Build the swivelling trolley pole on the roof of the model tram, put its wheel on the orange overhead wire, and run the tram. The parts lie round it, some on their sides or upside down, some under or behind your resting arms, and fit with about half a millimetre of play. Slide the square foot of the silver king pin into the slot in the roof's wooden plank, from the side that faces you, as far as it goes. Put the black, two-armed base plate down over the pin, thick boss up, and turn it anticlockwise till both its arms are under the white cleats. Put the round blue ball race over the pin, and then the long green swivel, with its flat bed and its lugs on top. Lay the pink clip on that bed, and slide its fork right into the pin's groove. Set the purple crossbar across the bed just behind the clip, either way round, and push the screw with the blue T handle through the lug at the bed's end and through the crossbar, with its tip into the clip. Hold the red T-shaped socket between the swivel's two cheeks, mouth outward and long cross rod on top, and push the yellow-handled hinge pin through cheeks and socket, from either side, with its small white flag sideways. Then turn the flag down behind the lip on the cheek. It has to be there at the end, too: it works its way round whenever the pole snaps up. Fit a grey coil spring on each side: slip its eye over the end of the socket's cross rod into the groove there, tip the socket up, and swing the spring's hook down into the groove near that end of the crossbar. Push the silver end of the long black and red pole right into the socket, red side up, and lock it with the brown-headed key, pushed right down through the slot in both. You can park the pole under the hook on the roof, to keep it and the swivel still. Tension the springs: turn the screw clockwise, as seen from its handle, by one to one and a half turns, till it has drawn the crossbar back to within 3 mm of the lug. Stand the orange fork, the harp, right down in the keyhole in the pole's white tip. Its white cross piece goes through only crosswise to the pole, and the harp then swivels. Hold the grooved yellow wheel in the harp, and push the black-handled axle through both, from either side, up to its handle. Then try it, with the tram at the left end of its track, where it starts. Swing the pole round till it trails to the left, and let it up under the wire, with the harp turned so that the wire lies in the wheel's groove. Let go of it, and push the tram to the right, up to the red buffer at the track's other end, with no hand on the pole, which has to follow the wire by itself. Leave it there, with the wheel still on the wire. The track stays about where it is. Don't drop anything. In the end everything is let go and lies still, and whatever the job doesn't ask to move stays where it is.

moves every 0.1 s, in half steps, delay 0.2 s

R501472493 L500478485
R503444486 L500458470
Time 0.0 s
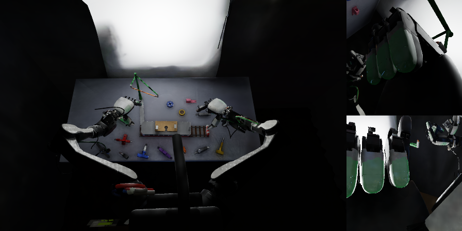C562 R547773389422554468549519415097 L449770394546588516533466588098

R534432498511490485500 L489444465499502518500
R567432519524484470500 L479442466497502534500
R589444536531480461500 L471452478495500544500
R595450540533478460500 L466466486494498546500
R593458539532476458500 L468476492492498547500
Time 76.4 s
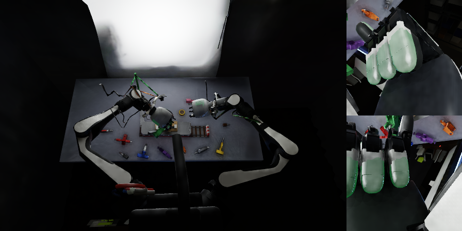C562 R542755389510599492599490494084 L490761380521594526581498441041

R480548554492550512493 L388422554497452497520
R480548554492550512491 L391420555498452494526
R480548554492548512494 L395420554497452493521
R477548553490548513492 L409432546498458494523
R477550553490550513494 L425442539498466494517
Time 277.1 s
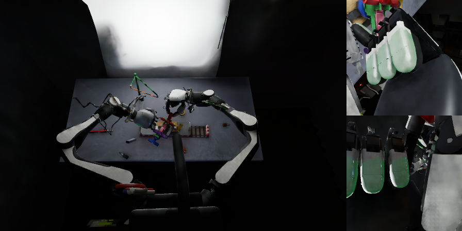C562 R499767392451544425585505448016 L469765385523584549587505450016

L510504498
L520510496498502501490
L530514494497504503490
L535518491498504505490
L530514494
L524508494
L514504496
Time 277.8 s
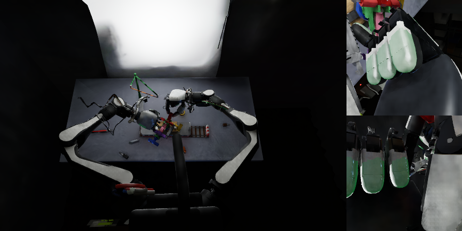C562 R499767392452545425585505448016 L473767384522585548586507449016

L506502498
hold
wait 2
L505500496500498500490
L508500492502496499490
L506500493
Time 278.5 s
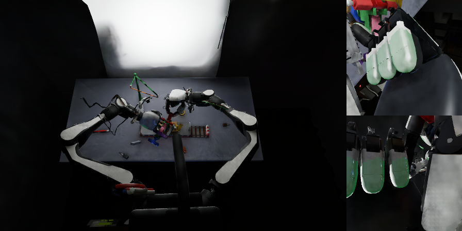C562 R499767392452545425585505448016 L476768384522585548586507449016

L502500495
L496500502
L496500502
hold
L496498502
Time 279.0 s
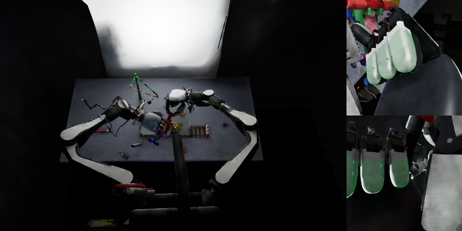C562 R499767392452545425585505448016 L478768382522585548586506449016

hold
hold
hold
hold
L500498500
L500496500
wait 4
L504498500
L505500502
L505500502
hold
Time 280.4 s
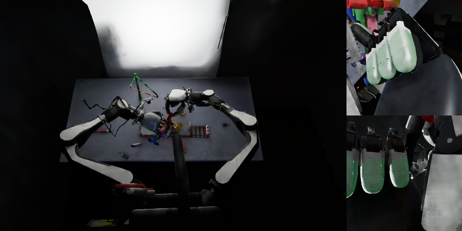C562 R499767392452545425585505448016 L477768382522585548586506450016

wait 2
L506502498
L508502494
L510502493
L511502491
L509504492
L509502492
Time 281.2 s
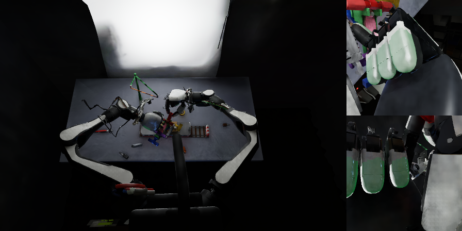C562 R499767392452545425585505448016 L478768382521585548587506451016

L511502491
L511502491
L500500500500500500490
hold
hold
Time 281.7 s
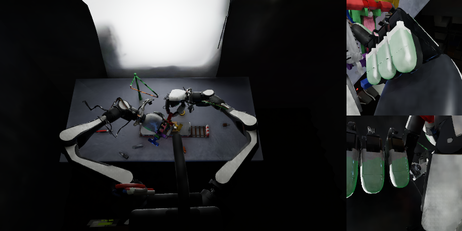C562 R499767392452545425585505448016 L479768382520585549587507451016

hold
L507504495
L509508492
L511504495
L512498502
L511496500
L507496497
L506500493
L504502489
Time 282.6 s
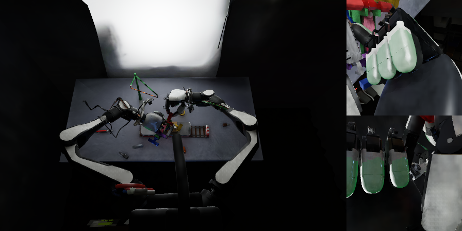C562 R499767392452545425585505448016 L479768382520585549587507452016

L509504490
L511506491
L510504498
L508502503
L508498503
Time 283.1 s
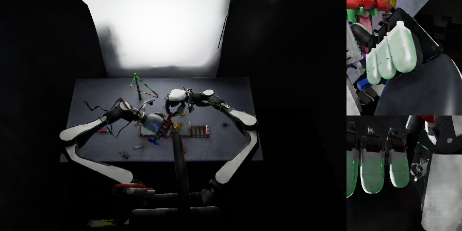C562 R499767392452545425585505448016 L480768381521585549587507451016

L510496498
L505500496
L500502496
L498502496
hold
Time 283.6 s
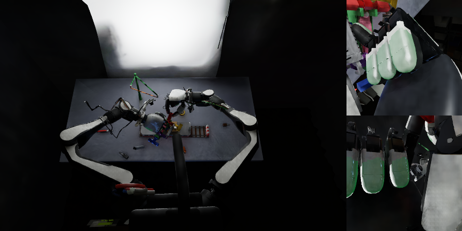C562 R499767392452545425585505448016 L480768381520585549587507452016

hold
hold
L501500497502500495490
L499502498505500491490
L497504497504500489490
L496506495503500488490
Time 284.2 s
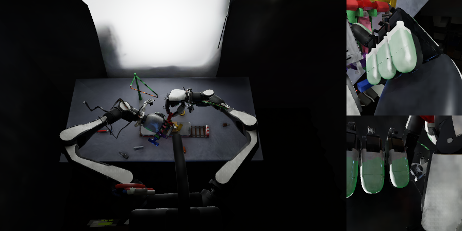C562 R499767392452545425585505448016 L480768381522584550587506451016

L496506495503502488490
L496506495502502490490
L496506495502502490490
L497506493504502489490
L497506493504500489490
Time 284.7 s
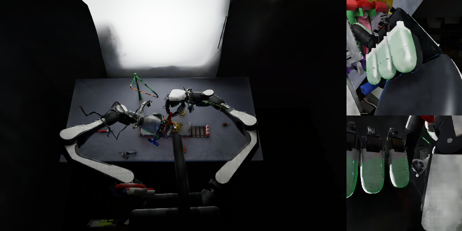C562 R499767392452545425585505448016 L480769381530579554587500451016

L497506493504500489490
L501508493504502489490
L503508492504502489490
L503508492506502489490
L501508493507502491490
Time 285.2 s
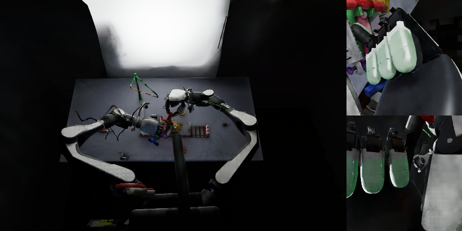C562 R499767392452545425585505448016 L480769380537573558587495451016

L501508493505502491490
L504506494504502489490
L504506494506502489490
L502506495506502489490
L502508495506502489490
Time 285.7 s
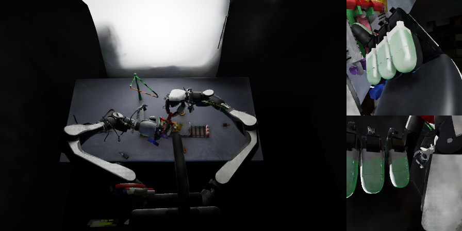C562 R499767392452545425585505448016 L480771380543565562586491450016

L502508495507502491490
L502506495504502494490
L502504495
L503504497
L503504497
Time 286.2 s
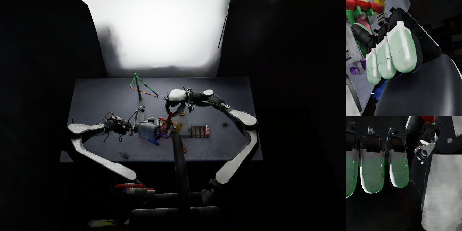C562 R499767392452545425586505448016 L480771380548559565585486450016

L502504495
L500500500500500500490
hold
hold
hold
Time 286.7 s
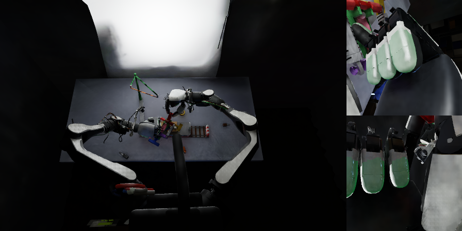C562 R499767392452545425586505448016 L480771380548559565585486450016

L500500500500500500515
L500500500500500500515
L500500500500500500512
L500500500500500500507
L500500500500500500506
L500500500500500500505
L500500500500500500505
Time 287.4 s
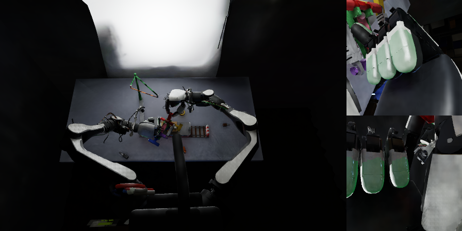C562 R499767392452545425586505448016 L480771380548558566585486449021

L500500500500500500505
L500500500500500500505
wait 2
R500500500500498500524
R500500500500500500524
R500500500500500500519
R503500501500500500512
R506500504500500500508
R503500503500500500506
R501500502500500500505
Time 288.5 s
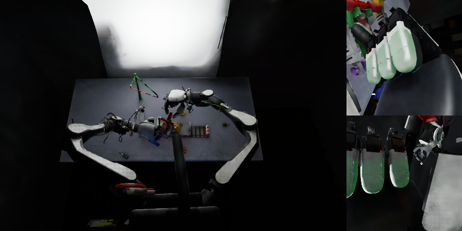C562 R499767391453545424586505449029 L480771380548558566585486449021

R501500502500502500505
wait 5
R513480516500500500505 L493474494
R525458533502500499505 L486446488
R564458547523498497516 L460452487495480498505
R599464553540496498515 L431468497491460495505
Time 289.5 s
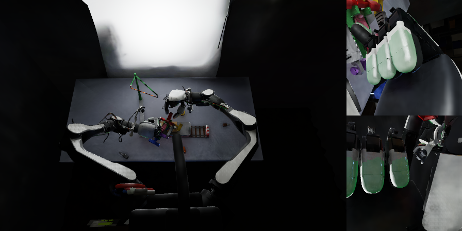C562 R499765392454544423587504450031 L480770379549559564585486449021

R627482543546496496527 L412504498485450500506
R640496538548498495523 L410522499483448501506
R640500532550496494532 L415528499482448499506
R639498530550496494525 L416530497480450498506
R619496525541498495527 L420528495481450497507
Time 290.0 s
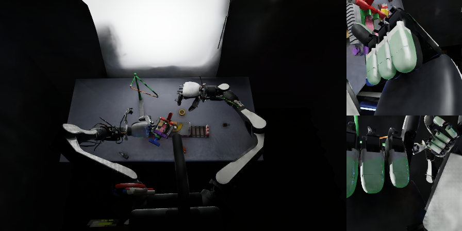C562 R521761402459570442590519460054 L466766378529563572596478481023

R602496519533500497520 L421528499483448496506
R571498513521500498517 L424530496481450495507
R548498506513498499512 L427530497481450495506
R525498502506500499508 L428528498482450494507
R511498500502500499506 L428528498482450494506
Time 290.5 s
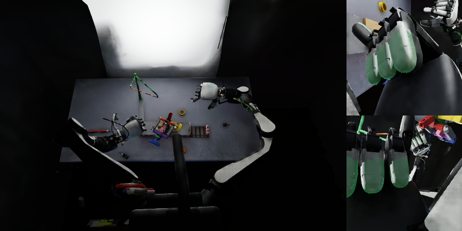C562 R544761408463586465591527470080 L447774378501574567592474528026

R502498499500500500505 L426528499483450496506
L426528499483450496506
L428528500483448496506
L429526502483448496506
L429526502482450494507
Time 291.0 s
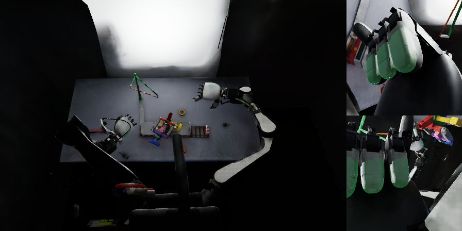C562 R546761408463586466591528470084 L429780379478583551570477568028

L426524506484450494506
L424524506485450496507
L423522509486450497506
L425522508485450496507
L425524508485450496506
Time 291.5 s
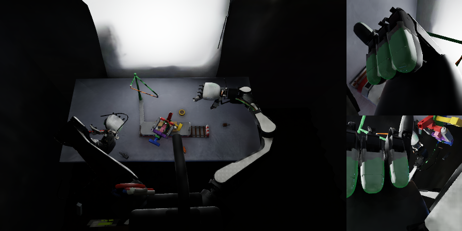C562 R546761408463586466591528470085 L413787378466590527537486592031

L436520508488456497506
L447516509490464498505
L465510509493476499505
L473506507495484498505
L485500506497492499505
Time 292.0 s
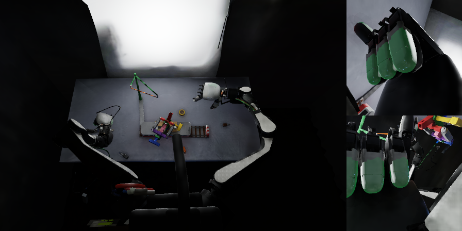C562 R546761408463586466591528470085 L397793379464593500496498600033

L491498504500496500505
L495496504503498501505
L493496503
L494496502
L494496502
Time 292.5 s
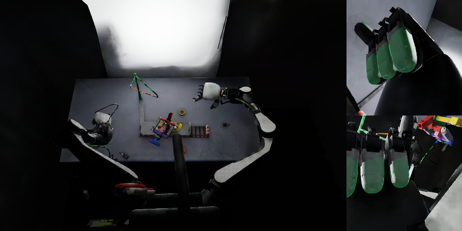C562 R546761408463586466591528470085 L395794379465594497492500600034

L494496502
L494496502
L496498502
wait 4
L500506500500500500493
L497512499500502500493
L497516499
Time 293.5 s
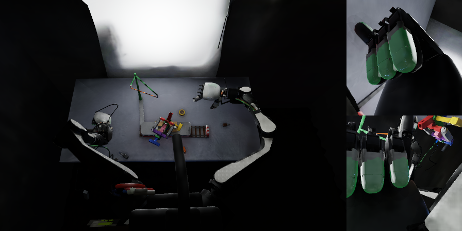C562 R546761408463586466591528470085 L394794380465594497491500600035

L498520496
L499520498
L499516498
L501516497
L502516499
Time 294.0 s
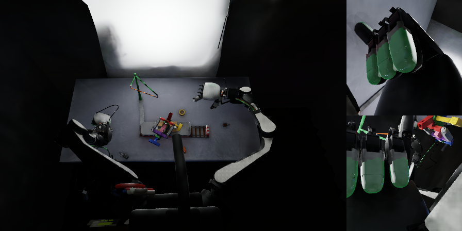C562 R546761408463586466591528470085 L394796380465593498492499600032

L504518498
L503518497
L503518497
L503518497
L500500500
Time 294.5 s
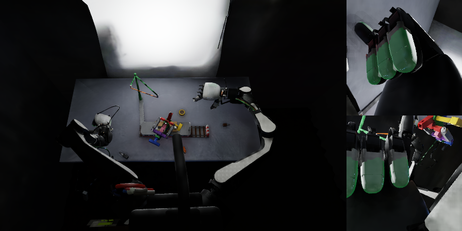C562 R546761408463586466591528470085 L393799380464593498492499600032

hold
L500500500
hold
hold
L502502499500500500487
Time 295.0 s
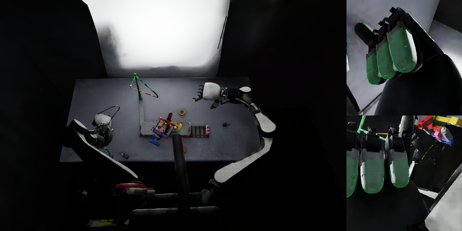C562 R546761408463586466591528470085 L393800380464593498492499600032

L500504500500500500487
L500504500500500500473
L502504499500500500480
L502502499500500500490
L501502497500500500490
L503502497500500500490
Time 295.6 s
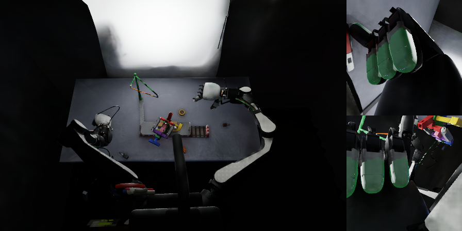C562 R546761408463586466591528470085 L393800380464593498492499600013

L502486499
L500468500
L502458499
L495450504
L494462507
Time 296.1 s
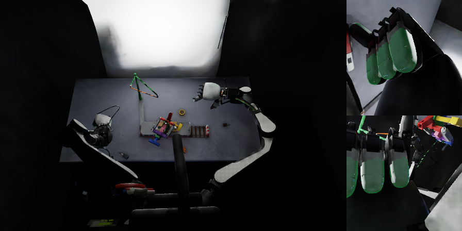C562 R546761408463586466591528470085 L394799379465594497492501600013

L493478505
L496492502
L498496501
L498496501
L499496503
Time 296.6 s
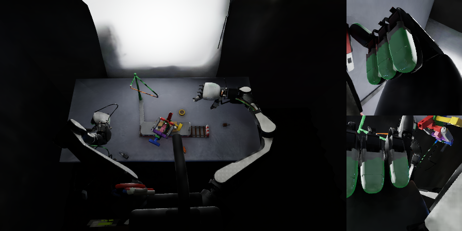C562 R546761408463586466591528470085 L393793380464593498492499600013

L499496503
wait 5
L517482504505508502490
L534464507509518505490
L562436513515532509490
L579414516520540511490
L592400517524544511490
